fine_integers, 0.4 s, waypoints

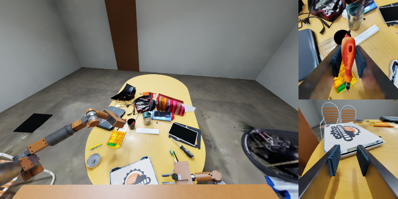R 230 -100 61, 3 93 -36, 100 -3 0, 30. L 566 191 189, 43 -42 -80, -67 -74 2, 22. Base. Camera 55 -1 820, 78 -1 -63, 0 -100 1
23003,-10030,6137,-15038,-14514,-10295,2970,56624,19110,18858,25842,-9888,8502,2151,0,0,0

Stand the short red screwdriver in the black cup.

22993,-10017,6137,-15023,-14526,-10294,2976,66388,14881,19282,22061,-8383,13517,0,-3,6,1
